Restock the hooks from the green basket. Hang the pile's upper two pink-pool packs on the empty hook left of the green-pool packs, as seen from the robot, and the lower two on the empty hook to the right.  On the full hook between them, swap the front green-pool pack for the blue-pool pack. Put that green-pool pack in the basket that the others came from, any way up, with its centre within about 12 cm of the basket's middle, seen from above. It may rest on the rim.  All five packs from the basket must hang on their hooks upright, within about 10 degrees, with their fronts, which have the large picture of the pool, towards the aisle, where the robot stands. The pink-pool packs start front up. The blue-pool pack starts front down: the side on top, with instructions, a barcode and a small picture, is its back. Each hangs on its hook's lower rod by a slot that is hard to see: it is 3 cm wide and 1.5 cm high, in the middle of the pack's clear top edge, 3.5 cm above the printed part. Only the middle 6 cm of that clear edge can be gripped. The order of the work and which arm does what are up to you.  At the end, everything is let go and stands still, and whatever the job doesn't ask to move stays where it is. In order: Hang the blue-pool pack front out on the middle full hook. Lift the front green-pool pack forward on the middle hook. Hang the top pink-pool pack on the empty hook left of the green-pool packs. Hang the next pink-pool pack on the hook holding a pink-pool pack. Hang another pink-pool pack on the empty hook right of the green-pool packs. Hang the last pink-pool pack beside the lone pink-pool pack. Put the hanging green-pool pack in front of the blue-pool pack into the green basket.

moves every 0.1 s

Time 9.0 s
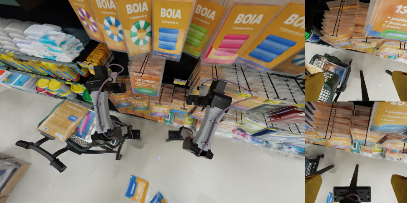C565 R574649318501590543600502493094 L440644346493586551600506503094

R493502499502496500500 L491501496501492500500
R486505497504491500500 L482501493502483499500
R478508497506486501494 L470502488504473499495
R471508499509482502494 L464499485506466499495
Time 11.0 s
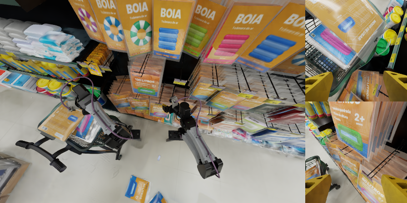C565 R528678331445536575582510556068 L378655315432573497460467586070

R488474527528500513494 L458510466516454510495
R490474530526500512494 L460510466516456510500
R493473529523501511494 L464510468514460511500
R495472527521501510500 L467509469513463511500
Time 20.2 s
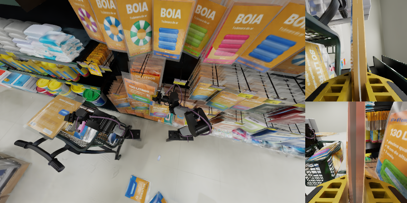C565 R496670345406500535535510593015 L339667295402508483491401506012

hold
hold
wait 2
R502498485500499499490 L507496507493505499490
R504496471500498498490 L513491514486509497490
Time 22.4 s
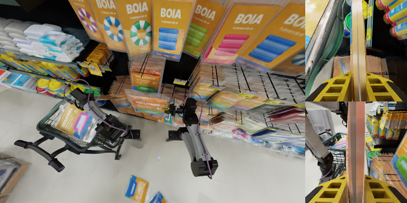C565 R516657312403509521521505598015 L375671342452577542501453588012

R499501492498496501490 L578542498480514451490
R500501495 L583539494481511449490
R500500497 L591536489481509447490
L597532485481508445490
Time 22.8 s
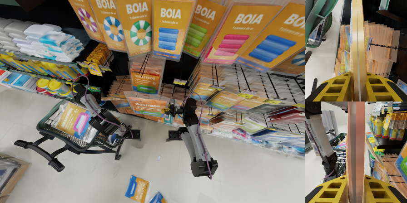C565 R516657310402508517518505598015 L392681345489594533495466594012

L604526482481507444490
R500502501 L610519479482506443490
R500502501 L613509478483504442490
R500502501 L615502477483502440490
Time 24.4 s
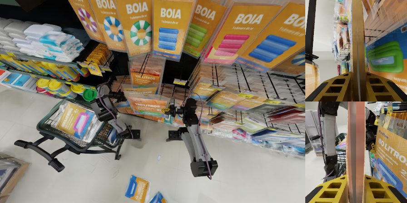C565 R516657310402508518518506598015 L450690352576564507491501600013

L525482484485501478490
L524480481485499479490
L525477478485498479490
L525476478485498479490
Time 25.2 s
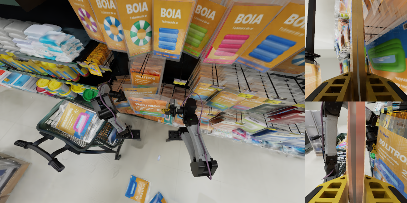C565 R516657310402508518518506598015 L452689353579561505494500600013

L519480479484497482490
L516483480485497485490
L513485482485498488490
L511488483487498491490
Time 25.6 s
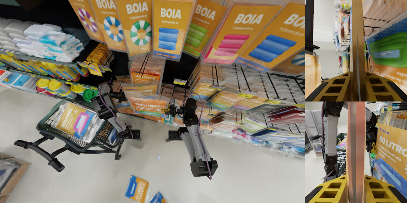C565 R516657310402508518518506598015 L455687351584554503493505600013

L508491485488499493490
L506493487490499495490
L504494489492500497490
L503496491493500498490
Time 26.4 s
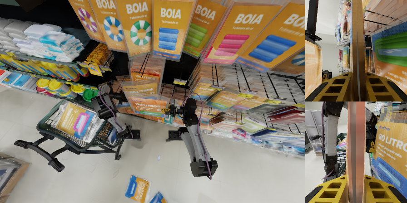C565 R516657310402508518518506598015 L457685348587549499492515599013

hold
hold
L500501505499501501490
L501500510497501501490
L502499517496501500490
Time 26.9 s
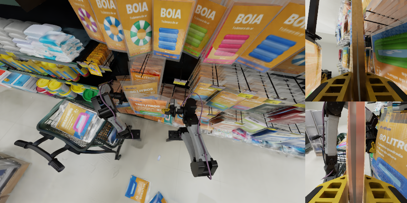C565 R516657310402508518518506598015 L457685348588548499492517598013

L502498523495501500490
L503498523496500500490
L503497523497500500490
L504497521
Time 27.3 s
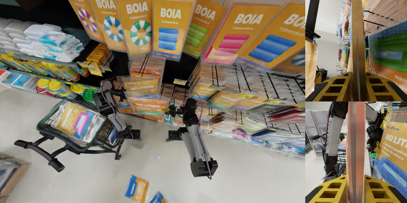C565 R516657310402508518518506598015 L458685354587548495494522597013

L504497522
L504500519
L503502517
L502506514
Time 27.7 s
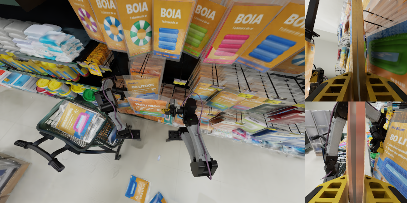C565 R516657310402508518518506598015 L459686358587548493494526596013

L500509513504499500490
L500512512505499500490
L500514511505499500490
L501513513505500500490
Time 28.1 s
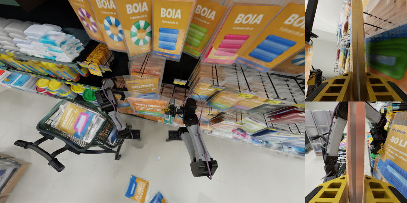C565 R516657310402508518518506598015 L459689360588548494493526596013

L502512517505500500490
L502510521505501500490
L501508525504502502490
L499505527503503503490
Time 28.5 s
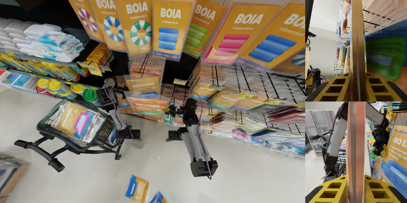C565 R516657310402508518518506598015 L461690363589545494495523597012

L499503524502505503490
L499503515500504503490
L498503509501503503490
L497504506502502503490
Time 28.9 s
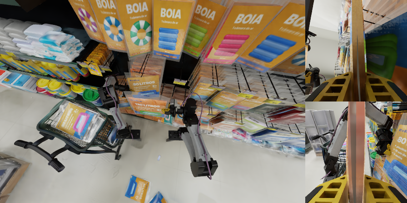C565 R516657310402508518518506598015 L462689368589545491498525597012

L496504505503501503490
L496504505503501503490
L496504505503501504490
L497504505503501504490
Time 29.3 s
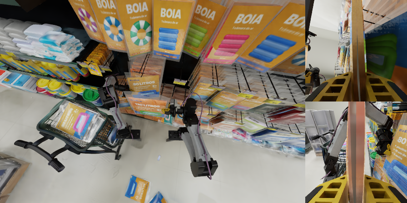C565 R516657310402508518518506598015 L461689368589545490498524597012

L497504504503501503490
L497504504503501503490
L497505504502501502490
L498505504502501502490
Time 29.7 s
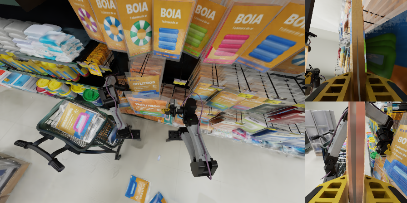C565 R516657310402508518518506598015 L461689369588546490498524597012

L498505503502501502490
L498505502
L498504502
L498504502
L498504502
L498504501
L499504501
L499504501
L499504501
L498504501
L498504501
L499504500
L499503500
L499503499500500501521
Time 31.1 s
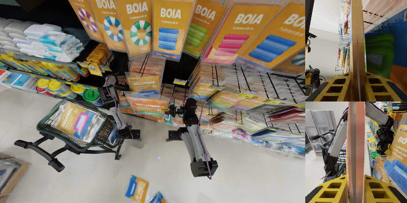C565 R516657310402508518518506598015 L461689369588547491498522597013

L499503499500500501521
L499503498500500501517
L501499492494500499500
L503496489493500498500
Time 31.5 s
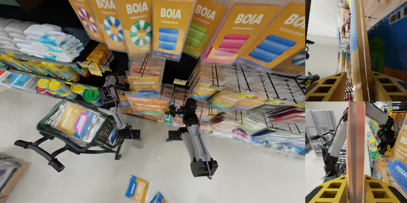C565 R516657310402508518518506598015 L460691372586550493499516599031

L503495489492500497500
L496499488493500502505
L488504487494501507505
L478509488495501513500
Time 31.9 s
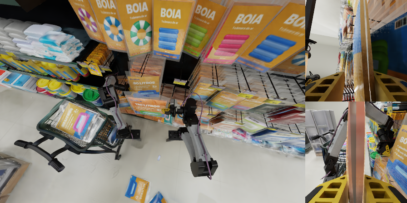C565 R516657310402508518518506598015 L459693370585553490499520598036

L471512488497502517500
L467511489498502520500
L464510490499502522500
L463498486513502521505
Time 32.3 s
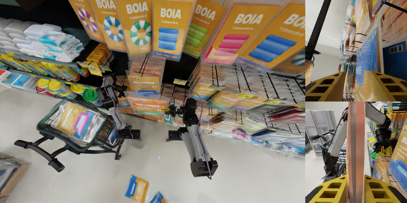C565 R516657310402508518518506598015 L451698367576564486496525597036

L462486483528503520505
R491504513500502499490 L463474483540503519507
R483507527500504499490 L464469491548504520505
R474510542500508500490 L468471499551506521507
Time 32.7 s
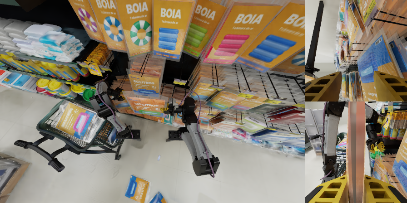C565 R513658313402509517517506598015 L439694357563577508492496600045

R469512553500513502490 L471475503551506522505
R469511556502518505490 L474474507551507523508
R470509555504520507490 L476470509552507523505
R476502548506520509490 L479464512553508525507
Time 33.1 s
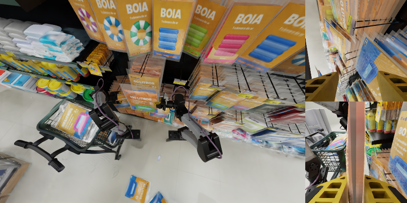C565 R502667327404512525527514595015 L432689353549578539498457590054

R481497543508519510490 L481461512553509526505
R492495533509515510490 L486458511553510528508
R500497524509511509490 L488455511552511530505
R505498516509507507490 L493453508552512532507
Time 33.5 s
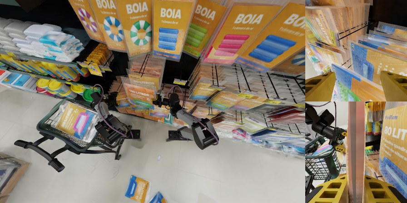C565 R497671337407509535536515592015 L429683351536566566513426566063

R505499510509505506490 L495450507551512534505
R505496507508504505490 L500448504550513536508
R504495504508503505490 L503446501550514538505
R504493501507503504490 L507445497549514540507
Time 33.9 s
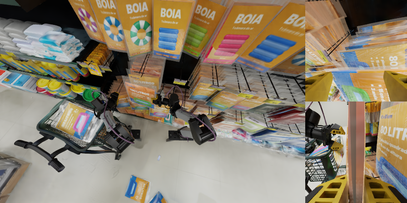C565 R498673339407508537538514592015 L430677349529547583534414537071

R504492500507502504490 L510445494548514541505
R504493499506502504490 L515444490547514543507
R503493499505502503490 L518443486546514544505
R503494498505502503490 L520444483543513545507
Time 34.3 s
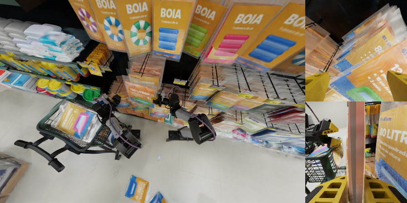C565 R498673340407506538538513592015 L433668345527520594563422499081

R502495499504502503490 L522446480541512546505
R502493500505502503490 L523450479537511545508
R501491501505502502490 L523455477534510543505
R501492502504502502490 L522460479530508540507
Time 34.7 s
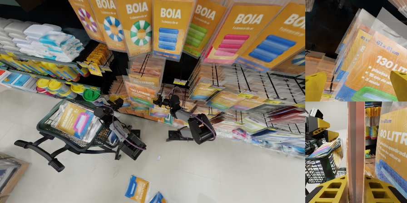C565 R498672339408503538538511592015 L438658340531501595582449474090

R501496502 L521464479526506537505
R501498502 L517472485520505528500
L513479489514503521500
R500502500 L510485493510502515500
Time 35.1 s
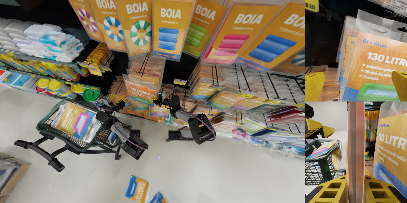C565 R499671340408501539539509591015 L441653336535494593588469465094

R500502500 L508488494508501512500
R500502500 L507488495508501511500
L506489495507501511500
L505491496506501509500
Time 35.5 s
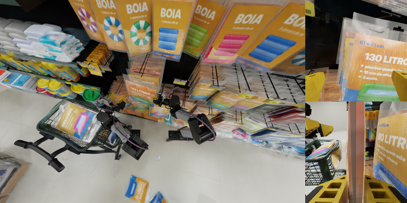C565 R499671340408501540540510591015 L442652335537493593589475463094

L503493497504500506500
L502495499503500504500
L501497500
hold
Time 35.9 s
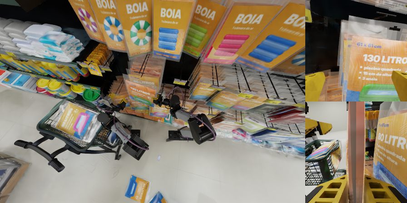C565 R499671340408501540540510591015 L443650335537492592590481462094

hold
hold
R501501505499499500490
R501500511499498500490
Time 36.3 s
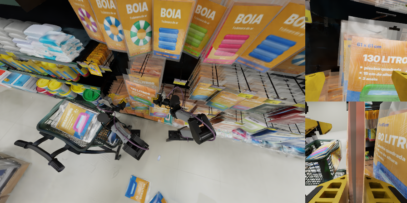C565 R499672340408502540540510591015 L443650335537491592591481462094

R501499517499497501490
R500494522500496502490
R499487524502494504490
R499482523505493505490
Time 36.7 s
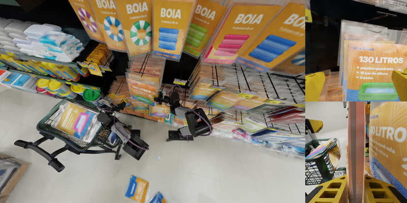C565 R500675347408505540540517590015 L443651335537492592590481462094

R499481520506493504490
R499483517506494503490
R500485516505495503490
R501488517505497502490
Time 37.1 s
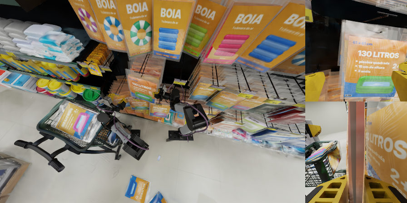C565 R501673353407502537537516591015 L443651335537492593591480462094

R501493514504497501490
R500497510504497501490
R498501505504496501490
R498505503504497501490
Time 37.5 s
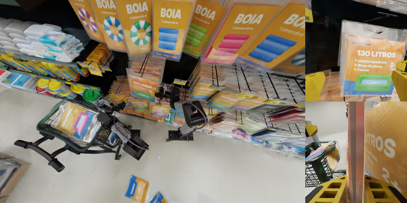C565 R502675356407501537537516592015 L443650335537491593591480462094

R498505502504497501490
R499506502504498501490
R500506505503497501490
R501508507502497500490
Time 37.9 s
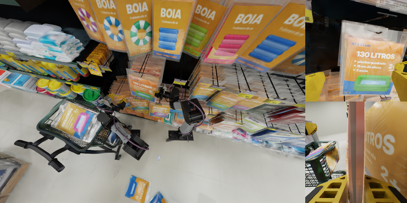C565 R501676358407499536536513592015 L443650335537491593591480462094

R503506511502495499490
R504505515502494498490
R504503516503492498490
R504502516503491498490
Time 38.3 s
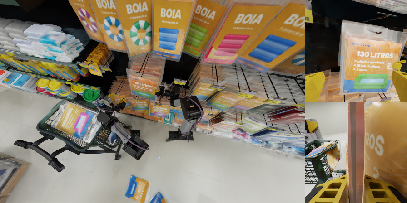C565 R503677361405498530530510595015 L443650335537491593591480462094

R502502511502493498490
R501501509501497499490
R501502508
R501502507
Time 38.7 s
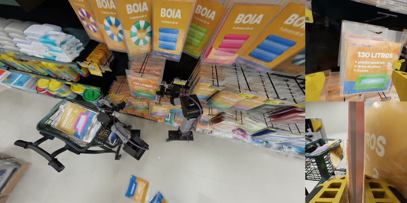C565 R503677362403498526525509596015 L443650335537491593591480462094

R501502507
R501502507
R501502507
R500502506
